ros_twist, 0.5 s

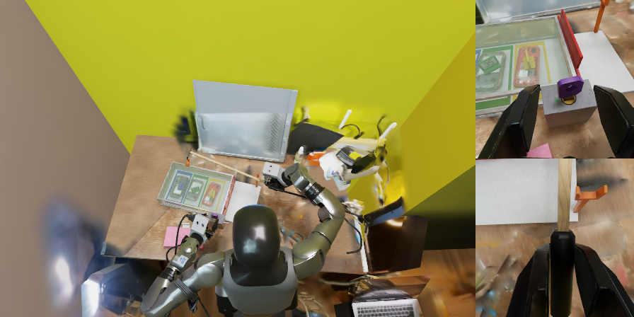R 325 -78 132, 13 49 -86, 95 -32 -4, 18. L 202 158 116, 81 -40 -44, -45 -89 -2, 48. Camera -143 41 1156, 50 1 -87, -3 -100 -2

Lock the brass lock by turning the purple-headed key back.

right_twist: {linear: {x: 0.028, y: 0.039, z: 0.002}, angular: {x: 0.03, y: -0.02, z: 0.02}}
right_gripper: {position: 0.000}
left_twist: {linear: {x: -0.001, y: -0.001, z: 0.000}, angular: {x: 0.00, y: 0.00, z: 0.00}}
left_gripper: {position: 0.048}
